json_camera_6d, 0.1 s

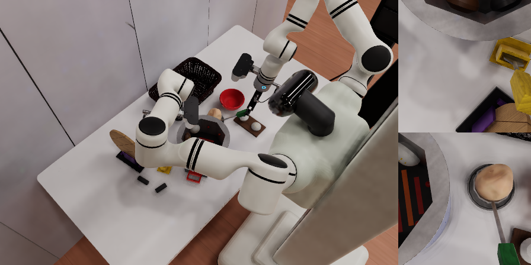R 188 -90 1256, -15 45 88, 45 -76 47, 39. L -168 17 1163, -35 42 84, 1 90 -44, 35. Camera 1202, 0 -53 -85
{"right": {"position": [0.188, -0.090, 1.256], "rotation": [-0.881, -0.465, 0.086, 0.447, -0.760, 0.471], "gripper": 0.039}, "left": {"position": [-0.168, 0.017, 1.163], "rotation": [0.936, 0.144, 0.320, 0.013, 0.898, -0.441], "gripper": 0.035}}

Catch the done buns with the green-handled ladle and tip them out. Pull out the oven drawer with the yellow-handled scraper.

{"right": {"position": [0.188, -0.090, 1.256], "rotation": [-0.881, -0.465, 0.087, 0.448, -0.760, 0.471], "gripper": 0.040}, "left": {"position": [-0.161, 0.016, 1.162], "rotation": [0.915, 0.316, 0.250, -0.165, 0.860, -0.483], "gripper": 0.036}}
